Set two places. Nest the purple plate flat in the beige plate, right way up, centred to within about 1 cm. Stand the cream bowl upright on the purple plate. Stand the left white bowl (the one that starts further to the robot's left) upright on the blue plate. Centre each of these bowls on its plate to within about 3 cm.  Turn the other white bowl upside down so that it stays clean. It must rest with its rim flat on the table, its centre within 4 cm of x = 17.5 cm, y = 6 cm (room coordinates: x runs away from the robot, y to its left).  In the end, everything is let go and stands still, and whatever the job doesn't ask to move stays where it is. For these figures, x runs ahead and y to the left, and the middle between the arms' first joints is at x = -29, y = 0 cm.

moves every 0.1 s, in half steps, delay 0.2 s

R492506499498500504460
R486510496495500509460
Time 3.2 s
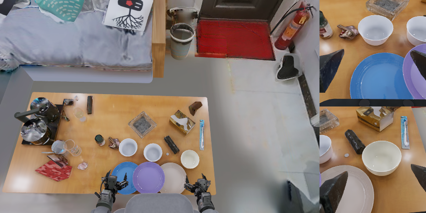C563 R558836313490560579599499514089e612750187 L450834316512557581599501485088e428758172

R468522494487500521460
R459532493485500526466
R452534494484500530478
R451540492480500532488
R452540494480500532500
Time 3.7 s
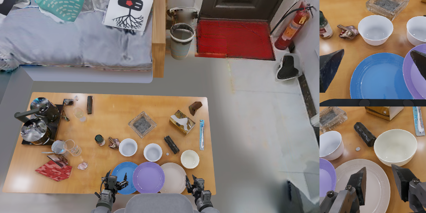C563 R550841311479565573598517513034e611753188 L450834316512557581599501485088e428758172

R452536496482502530500
R452538494482502530500
R448538494482500532500
R450542494480500532500
R456538495482500530500
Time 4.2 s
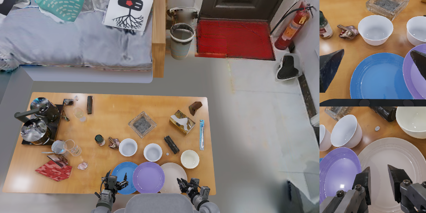C563 R537850308459568561588547507027e608759191 L450834316512557581599501485088e428758172

R472524497490500519500
R478522497490500513500
R472520495490500517500
R474520497492502515500
R482518498493500511500
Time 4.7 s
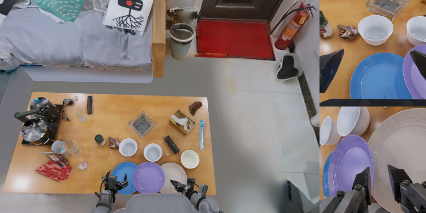C563 R527857307445565553576565500027e605765195 L450834316512557581599501485088e428758172

R482512498493500509500
R488510501495500507500
R484508498495500509500e510504517
R488510499495500507500e512504520
R488510497497498506500
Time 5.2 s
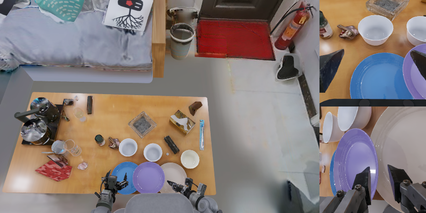C563 R523861306439562549569572495027e603769197 L450834316512557581599501485088e428758172

R490508497497500506500
R496506498
R498502500
hold
hold
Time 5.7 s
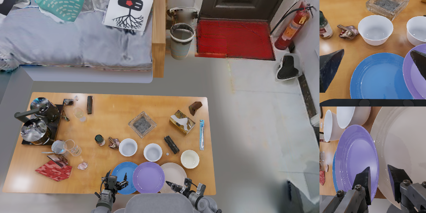C563 R521862305437561548566574493027e603770200 L450834316512557581599501485088e428758172

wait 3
R491506505
R485514510
R471528521
R467536526500500502500
R473528521e488524533
R482522516e497516528
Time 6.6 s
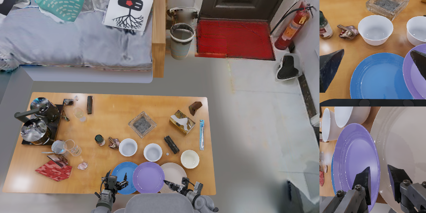C563 R517866308436560548566575493027e601773203 L450834316512557581599501485088e428758172

R484522512
R491512509498500500474
R497504506500500500474
R502502502500500500483
hold
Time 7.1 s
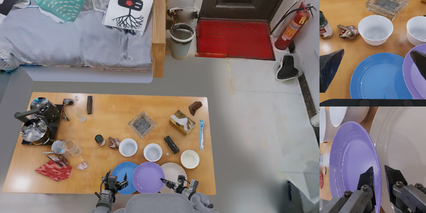C563 R512871311435560547565576493011e598777208 L450834316512557581599501485088e428758172

hold
hold
R502486500
R502472500
R500462502
R500460502
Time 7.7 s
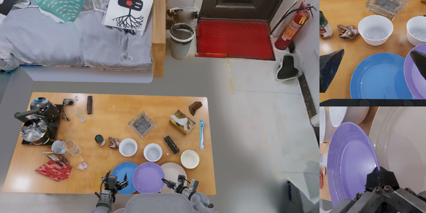C563 R513870311436560547565576492003e598777208 L450834316512557581599501485088e428758172

R500474502
R500488500e512494503
Re511496505
hold
R500496504
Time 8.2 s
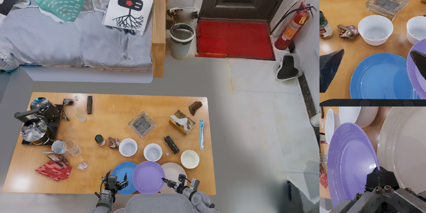C563 R513864311435560547565576492003e600775206 L450834316512557581599501485088e428758172

R500496504
R500496502
hold
hold
hold
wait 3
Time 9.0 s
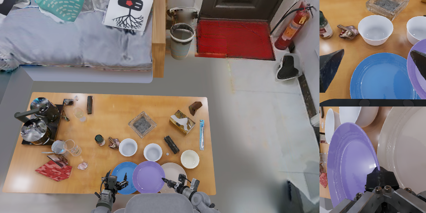C563 R513864311435560547565576493003e601775207 L450834316512557581599501485088e428758172

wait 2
R512500501
R526502501
R552506502498500496498
R572510501499500494498
R566506502
R566508500498500496498e541472511
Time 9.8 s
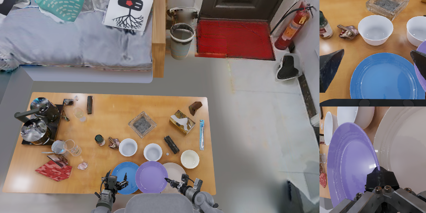C563 R519864311436561547566575493003e605773207 L450834316512557581599501485088e428758172

R570508500498500496498e545470515
R578510501499500494498
R570518502
R558526501498500496498
R548528500
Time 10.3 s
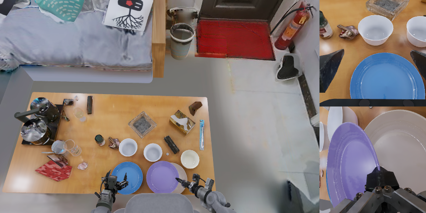C563 R536865312438563547568573492003e614766209 L450834316512557581599501485088e428758172

R538518502
R526512503e514492514
R518514504e510496515
R512518501
R510518501
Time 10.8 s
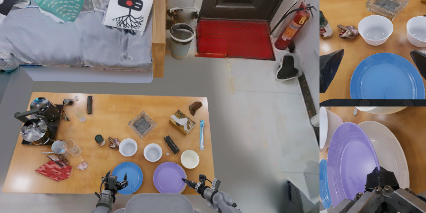C563 R545870312439564546569572491003e617764211 L450834316512557581599501485088e428758172

R510516503
R506514503
R508516501
R508514501
R506508503
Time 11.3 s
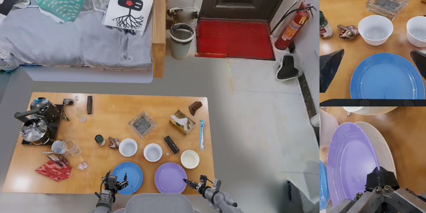C563 R547874312439564546569572492003e617765213 L450834316512557581599501485088e428758172

R502504504
hold
hold
hold
hold
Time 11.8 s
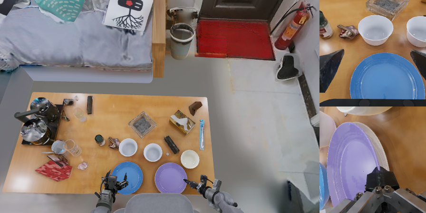C563 R548875312439564546569572491003e616766213 L450834316512557581599501485088e428758172

R498500500500500498514
R498498500500500498510
R496496500500500500507
R500500498
R509490491
R516480484
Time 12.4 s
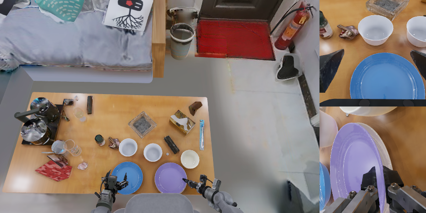C563 R547874312439564546569572492012e617765213 L450834316512557581599501485088e428758172

R522464486499502492500
R523450495500504486500
R514436514501506478500
R513438528498508468500
R519450545500508468519
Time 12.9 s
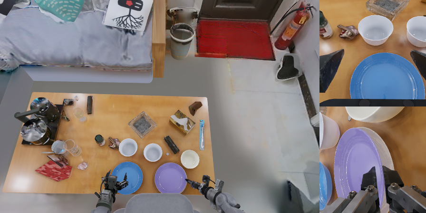C563 R552867311446569547574566489012e620760210 L450834316512557581599501485088e428758172

R532466554500508468519e503508523
R524484537500504480513e505506523
R522486539502502482500
R540500539497506473500
R530494540500506480500
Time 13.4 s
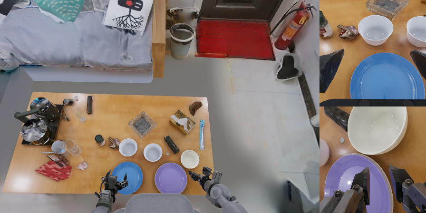C563 R558859320468581549588545483030e621759211 L450834316512557581599501485088e428758172

R520492537502506484500
R525498529498506484500e502510532
R519494530500504486500e506506535
R521496527502502486500
R516498518499502490500
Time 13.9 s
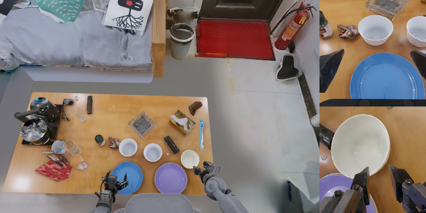C563 R566859329486586549593529477030e620764217 L450834316512557581599501485088e428758172

R509500509499502494500
R509500509498502496500
R511502507499502494500e508496519
R513502510499502492500e510496521
R513502510499500492500
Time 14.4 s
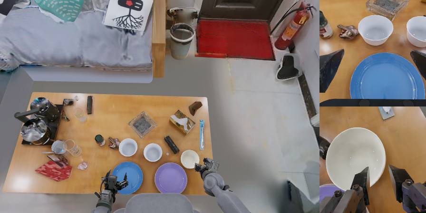C563 R569858332493587549594522475030e619765221 L450834316512557581599501485088e428758172

R513500510499500492500
R511500507
R504502502
R504502498
R502502498
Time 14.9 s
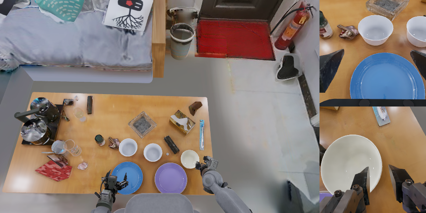C563 R571858335497587549595517475030e620766225 L450834316512557581599501485088e428758172

hold
hold
R502502498
R502502498
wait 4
R502510504
R501520508
R500542520
R499558528
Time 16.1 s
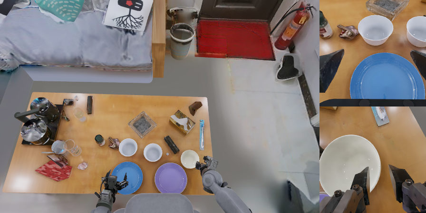C563 R572859335498587549595516475030e619767225 L450834316512557581599501485088e428758172

R501550524
R502534516
R501516510502502500471e500502514
R500506504502502502471e505496509
R500502500500500500480
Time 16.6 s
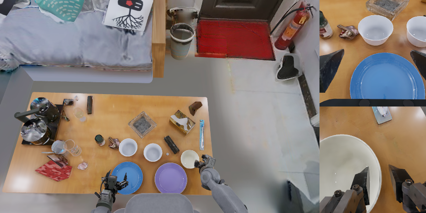C563 R572870340498587549595517474025e615771230 L450834316512557581599501485088e428758172

hold
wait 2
R502488500
R502476500
R500446502
R497424506
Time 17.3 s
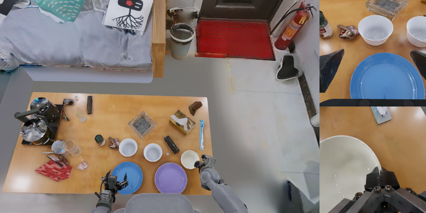C563 R572869340499587549595516474004e616770230 L450834316512557581599501485088e428758172

R497430508
R495446507e525474507
R498472504e519482508
R497486506
R496494504
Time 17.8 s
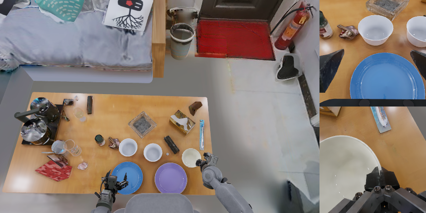C563 R572857340499587548595516473004e620766230 L450834316512557581599501485088e428758172

R496494504
R498494504
R498494504
R498496504
R498496504
R498496504
R498496504
R498496504
R498496502
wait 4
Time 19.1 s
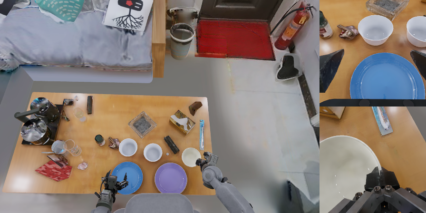C563 R572856340498587549595517474004e621765230 L450834316512557581599501485088e428758172

R491502491
R480502482
R460504463
R445504451
R447506451
R447506451
R448504449498500502497
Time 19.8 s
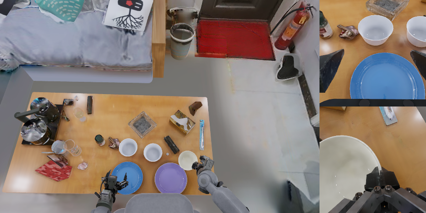C563 R565856334499587550595516474004e619767227 L450834316512557581599501485088e428758172

R438506444
R442506447
R440506445
R440506445
R449520454
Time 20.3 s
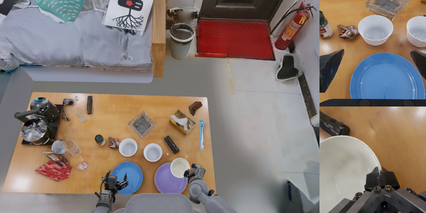C563 R552856322499587549595517473004e615770222 L450834316512557581599501485088e428758172

R462532465
R473534473
R479528477
R484520484
R489520489
